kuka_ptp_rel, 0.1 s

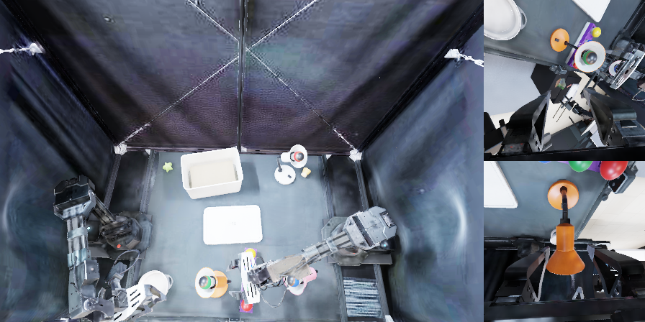R joints 23 7 2 -12 47 -160, -177 17 210, -8 55 -83, -99 -16 -1, 62. L joints -67 -14 9 32 86 173, -248 237 305, 7 -54 -84, 47 -72 51, 54. Camera -219 6 1230, 44 -1 -90, 2 -100 3

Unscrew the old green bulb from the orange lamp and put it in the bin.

R: PTP_REL {A1 0.17, A2 -0.04, A3 0.02, A4 0.01, A5 -0.07, A6 -0.08}
L: GRIP(53.3)
